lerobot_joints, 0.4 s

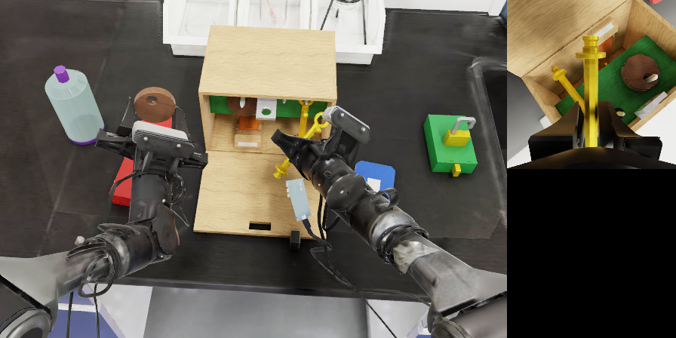R joints 26 121 -82 60 -3 -11, 539 -63 131, 81 29 -50, 9 79 61, 11. L joints -28 116 -63 -42 -59 52, 525 175 220, 99 12 5, -13 89 45, 63. Camera 17 -17 816, 56 4 -82, 7 -100 0
{"right_j1.pos": 25.6, "right_j2.pos": 120.6, "right_j3.pos": -82.3, "right_j4.pos": 59.8, "right_j5.pos": -3.5, "right_j6.pos": -10.8, "right_grip.pos": 13, "left_j1.pos": -27.7, "left_j2.pos": 115.6, "left_j3.pos": -62.8, "left_j4.pos": -41.8, "left_j5.pos": -58.9, "left_j6.pos": 52.5, "left_grip.pos": 71}

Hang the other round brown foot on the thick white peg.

{"right_j1.pos": 30.8, "right_j2.pos": 126.2, "right_j3.pos": -83.1, "right_j4.pos": 51.8, "right_j5.pos": -24.6, "right_j6.pos": -20.0, "right_grip.pos": 0, "left_j1.pos": -27.6, "left_j2.pos": 115.4, "left_j3.pos": -63.4, "left_j4.pos": -39.3, "left_j5.pos": -58.6, "left_j6.pos": 52.9, "left_grip.pos": 24}
